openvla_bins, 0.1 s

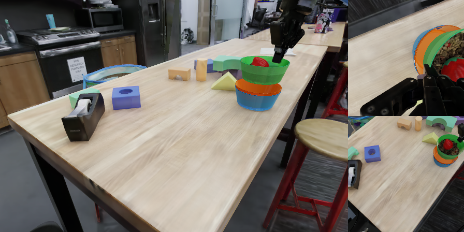R 281 -156 570, -19 92 35, -82 5 -56, 2. Camera 263, -1 -88 -48

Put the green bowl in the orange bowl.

128 133 130 128 128 128 0
